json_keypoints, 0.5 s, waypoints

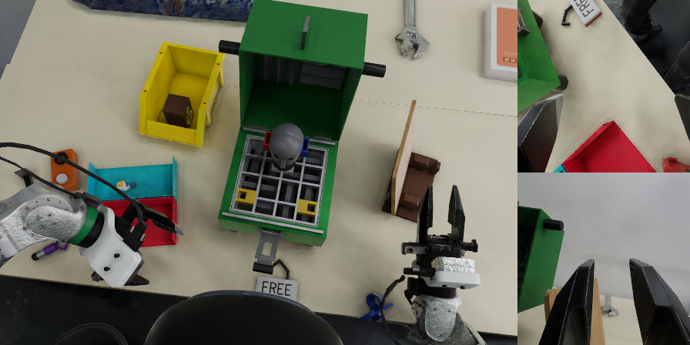R 294 -225 176, 84 9 53, 2 -99 15, 22. L 188 155 93, -9 -67 -74, -80 49 -35, 80. Camera 81 -3 683, 40 4 -92, 11 -99 0
{"right": {"points": [192.6, -236.4, 112.5, 293.6, -204.4, 172.7, 294.3, -245.7, 179.0]}, "left": {"points": [198.6, 234.9, 181.7, 147.8, 179.6, 75.6, 227.7, 130.3, 110.2]}}

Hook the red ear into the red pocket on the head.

{"right": {"points": [192.7, -236.3, 112.5, 293.5, -204.1, 172.8, 294.2, -246.0, 179.2]}, "left": {"points": [141.9, 323.0, 132.2, 119.1, 213.7, 65.5, 216.4, 226.8, 86.3]}}
